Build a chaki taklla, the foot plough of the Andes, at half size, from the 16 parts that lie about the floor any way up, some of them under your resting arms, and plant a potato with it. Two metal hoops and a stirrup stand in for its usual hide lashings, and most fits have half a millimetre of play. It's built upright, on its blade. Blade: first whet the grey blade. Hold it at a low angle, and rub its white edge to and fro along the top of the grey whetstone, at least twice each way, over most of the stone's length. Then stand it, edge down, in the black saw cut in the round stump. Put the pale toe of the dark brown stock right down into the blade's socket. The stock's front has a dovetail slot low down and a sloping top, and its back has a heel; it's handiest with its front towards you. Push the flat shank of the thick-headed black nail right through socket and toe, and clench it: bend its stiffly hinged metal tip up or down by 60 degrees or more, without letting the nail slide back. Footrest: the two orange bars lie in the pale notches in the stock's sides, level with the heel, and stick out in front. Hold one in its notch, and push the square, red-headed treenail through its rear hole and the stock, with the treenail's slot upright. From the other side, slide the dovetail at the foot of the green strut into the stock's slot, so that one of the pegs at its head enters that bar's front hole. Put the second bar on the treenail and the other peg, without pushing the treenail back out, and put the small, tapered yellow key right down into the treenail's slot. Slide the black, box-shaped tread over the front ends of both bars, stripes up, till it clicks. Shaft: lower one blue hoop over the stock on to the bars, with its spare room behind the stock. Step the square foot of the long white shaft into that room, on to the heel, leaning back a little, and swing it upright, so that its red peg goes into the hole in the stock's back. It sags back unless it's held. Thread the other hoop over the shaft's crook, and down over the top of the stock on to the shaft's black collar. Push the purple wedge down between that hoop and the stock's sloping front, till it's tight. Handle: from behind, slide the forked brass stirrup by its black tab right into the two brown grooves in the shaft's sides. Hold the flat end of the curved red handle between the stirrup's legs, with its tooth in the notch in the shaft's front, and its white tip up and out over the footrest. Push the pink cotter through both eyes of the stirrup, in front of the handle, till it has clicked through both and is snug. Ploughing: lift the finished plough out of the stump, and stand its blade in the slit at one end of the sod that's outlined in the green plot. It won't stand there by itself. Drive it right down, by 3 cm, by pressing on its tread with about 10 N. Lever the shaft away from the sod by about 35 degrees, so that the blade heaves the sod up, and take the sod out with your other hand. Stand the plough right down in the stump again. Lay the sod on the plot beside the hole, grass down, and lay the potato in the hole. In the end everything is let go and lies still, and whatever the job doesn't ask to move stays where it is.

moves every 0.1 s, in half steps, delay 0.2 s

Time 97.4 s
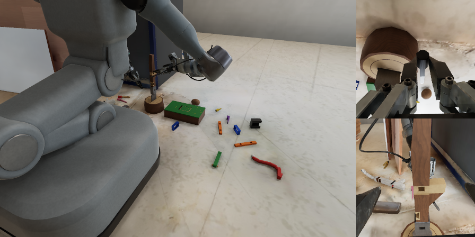C534 R468617555417526550552500586101e533566433 L438658577548587490519501598014e341530563

L497478479500536496490e504490505
L503478479500532496490
L504482480501530497490
L513490481499518498490
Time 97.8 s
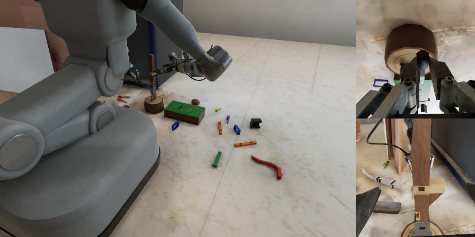C534 R468617555417526550552500586101e533566433 L436654573545586478543501590014e343527564

L513498490
L510502489501502502490
L512502488
L516500486500504500490
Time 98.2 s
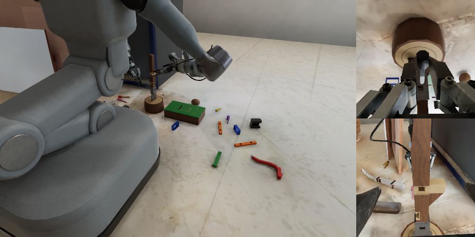C534 R468617555417526550552500586101e533566433 L438652571544586473552500585014e345526565

L512500488
L506500493
L502502495
L502502495
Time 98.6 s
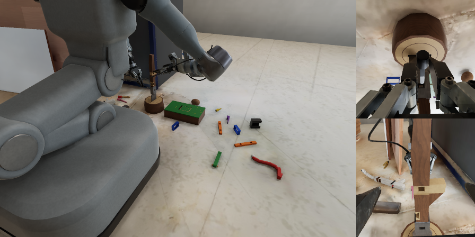C534 R468617555417526550552500586101e533566433 L440652569543586473553500585014e346526566

L502502495
L502502495
L500502496
L500502496
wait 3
L506502493
L509502491501500497490
L511502490
L507502492
L507500497
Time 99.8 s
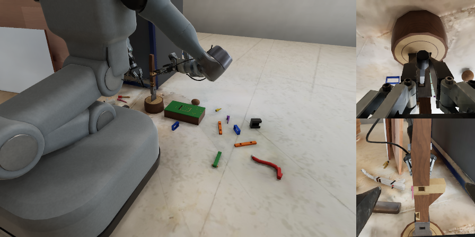C534 R468617555417526550552500586101e533566433 L442652568544586473553499585014e347526566

L507498497
L507498497
L509498496
L513498494
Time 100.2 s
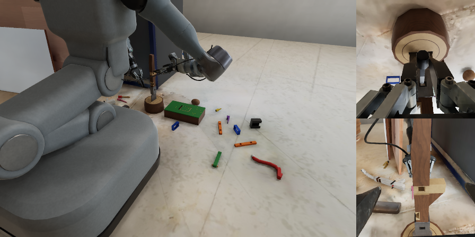C534 R468617555417526550552500586101e533566433 L442652567544586473554499584014e347527566

L514500491
L510500493
L510500493
L512500492
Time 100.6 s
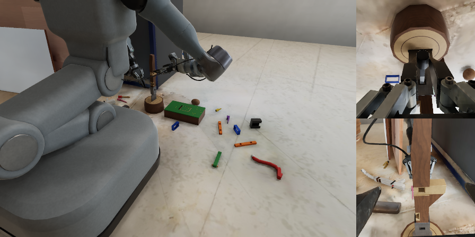C534 R468617555418526550552500586101e533566433 L444652566544586473554499584014e348527566

L512500492
L512500492
L512500492
L513500490
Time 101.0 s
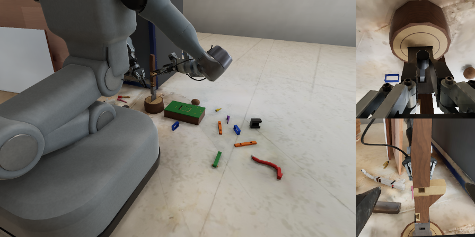C534 R468617555418526550552500586101e533566433 L446652565544586473554499584014e349528566

L513500490
L513500490
L514500491
L514500491
